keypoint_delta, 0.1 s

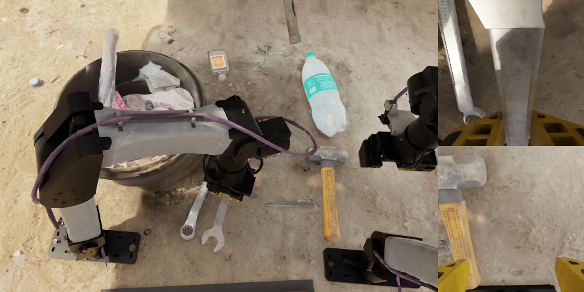R 355 604 282, 0 100 7, 100 1 -8, 68. L 15 647 231, -5 99 -13, 95 1 -30, 18. Camera 734, 0 88 48, 100 1 0

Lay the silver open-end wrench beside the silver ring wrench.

R500500500495500500504500500 L514537510483498497515498482
